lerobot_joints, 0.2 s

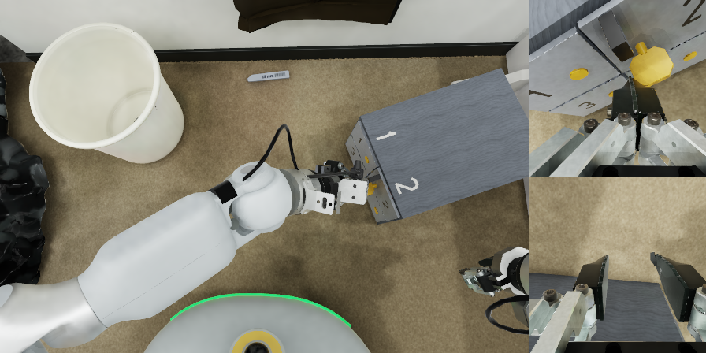R joints -9 18 -67 108 -85 48 -28, 273 -328 189, -1 0 -100, -42 91 0, 40. L joints 29 -74 40 -70 5 13 26, 439 -139 140, 24 -63 -74, -94 4 -34, 0. Camera 306 1 860, 19 8 -98, 3 -100 -7
{"right_j1.pos": -9.3, "right_j2.pos": 17.9, "right_j3.pos": -67.1, "right_j4.pos": 108.4, "right_j5.pos": -85.2, "right_j6.pos": 47.8, "right_j7.pos": -28.2, "right_grip.pos": 40, "left_j1.pos": 28.8, "left_j2.pos": -73.6, "left_j3.pos": 40.3, "left_j4.pos": -70.4, "left_j5.pos": 5.0, "left_j6.pos": 13.4, "left_j7.pos": 26.4, "left_grip.pos": 0}

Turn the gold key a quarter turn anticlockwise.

{"right_j1.pos": -9.3, "right_j2.pos": 17.9, "right_j3.pos": -67.1, "right_j4.pos": 108.4, "right_j5.pos": -85.2, "right_j6.pos": 47.8, "right_j7.pos": -28.2, "right_grip.pos": 40, "left_j1.pos": 28.8, "left_j2.pos": -73.6, "left_j3.pos": 40.3, "left_j4.pos": -70.4, "left_j5.pos": 4.8, "left_j6.pos": 12.9, "left_j7.pos": 26.8, "left_grip.pos": 0}
